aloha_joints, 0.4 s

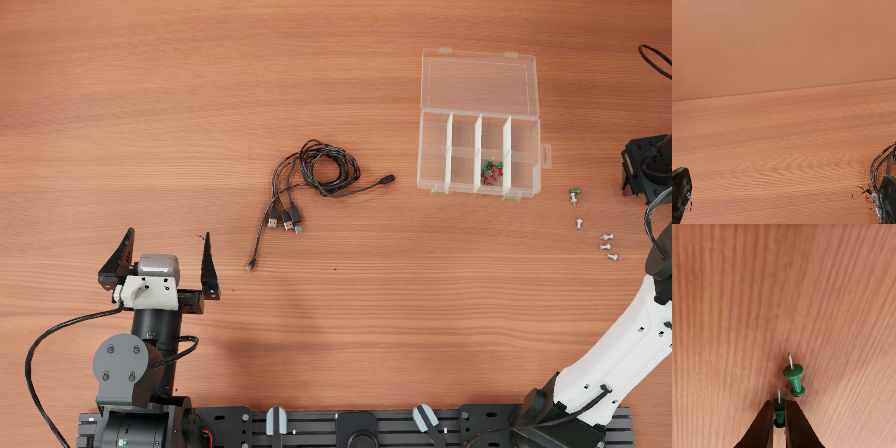R joints -29 128 94 -57 -1 51, 365 -455 13, 0 1 -100, -99 -15 0, 7. L joints -3 0 0 -5 0 7, 244 240 173, 100 -3 -9, -4 -99 -13, 93. Camera 43 19 881, 30 1 -96, -1 -100 -1
[-0.056, 0.002, 0.007, -0.090, -0.006, 0.128, 1.00, -0.510, 2.233, 1.647, -0.987, -0.012, 0.897, 0.07]

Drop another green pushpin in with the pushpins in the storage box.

[-0.056, 0.002, 0.007, -0.090, -0.006, 0.128, 1.00, -0.511, 2.274, 1.899, -1.208, -0.004, 0.897, 0.00]
